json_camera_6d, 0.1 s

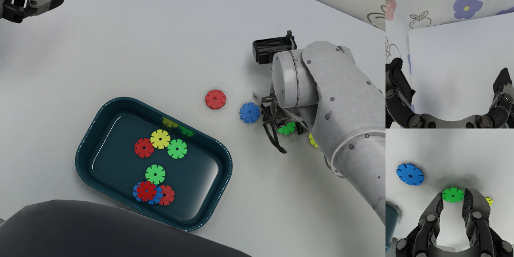R 163 -13 1035, 0 23 97, 99 -15 4, 30. L -236 -228 851, 48 -55 69, 80 59 -9, 121. Camera 1037, 0 -18 -98
{"right": {"position": [0.163, -0.013, 1.035], "rotation": [-0.158, -0.961, 0.226, 0.987, -0.153, 0.040], "gripper": 0.030}, "left": {"position": [-0.236, -0.228, 0.851], "rotation": [0.362, -0.591, -0.721, 0.800, 0.593, -0.085], "gripper": 0.121}}

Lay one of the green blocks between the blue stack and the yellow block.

{"right": {"position": [0.162, -0.010, 1.046], "rotation": [-0.162, -0.960, 0.227, 0.987, -0.157, 0.041], "gripper": 0.023}, "left": {"position": [-0.236, -0.228, 0.851], "rotation": [0.362, -0.591, -0.721, 0.800, 0.593, -0.085], "gripper": 0.121}}
